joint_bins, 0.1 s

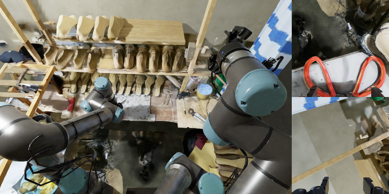R joints 54 -136 100 -121 -61 -75, 372 -252 690, 93 -8 -35, -28 47 -84, 59. L joints 63 -84 127 -137 -88 -9, 465 224 67, 9 0 -100, 32 95 3, 88. Camera -91 -33 1047, 56 4 -83, 4 -100 -1

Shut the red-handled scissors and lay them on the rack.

128 128 128 128 128 128 173 129 129 128 128 127 129 255
